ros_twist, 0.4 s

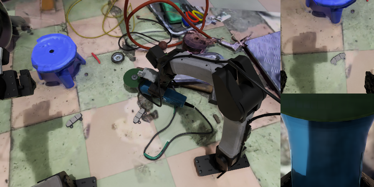R 338 -107 41, 7 14 -99, 79 -61 -3, 58. L 276 337 319, 48 0 -88, 3 -100 2, 94. Camera -39 31 772, 46 -8 -88, -17 -98 -1

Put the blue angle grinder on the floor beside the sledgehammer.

right_twist: {linear: {x: -0.029, y: -0.015, z: 0.060}, angular: {x: 0.01, y: -0.05, z: -0.47}}
right_gripper: {position: 0.030}
left_twist: {linear: {x: 0.000, y: 0.000, z: 0.000}, angular: {x: 0.00, y: 0.00, z: 0.00}}
left_gripper: {position: 0.094}
